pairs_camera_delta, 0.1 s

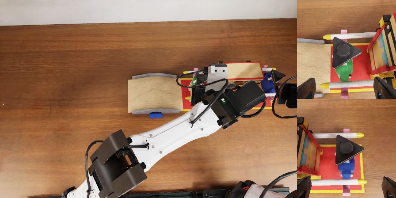R 451 -41 676, -2 -42 91, 100 -2 1, 78. L 183 -33 673, 0 -39 92, 100 0 0, 64. Camera 793, 0 -36 -93

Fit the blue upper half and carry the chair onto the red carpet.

R: grip=+1 | L: position x=-2 y=+0 z=-2 rotation rx=-0.2 ry=+0.0 rz=+0.4 grip=+1
